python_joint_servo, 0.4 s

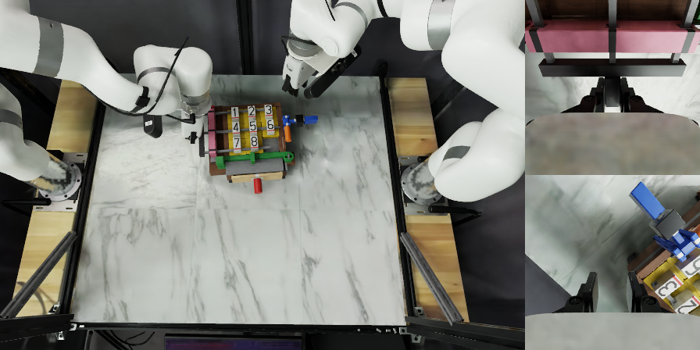R joints -31 -2 -53 0 57 188, 227 -154 175, 0 0 -100, -77 64 0, 30. L joints 17 6 -55 0 62 -169, 117 141 111, -3 25 -97, -100 -10 0, 16. Camera -317 -66 991, 33 1 -94, 1 -100 0
right.servo_j([-0.543, -0.038, -0.921, 0.001, 0.988, 3.275])
right.gripper.move(0.030)
left.servo_j([0.296, 0.100, -0.957, 0.004, 1.075, -2.948])
left.gripper.move(0.016)

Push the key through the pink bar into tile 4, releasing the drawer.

left.servo_j([0.289, 0.155, -1.029, 0.002, 1.091, -2.954])
left.gripper.move(0.014)
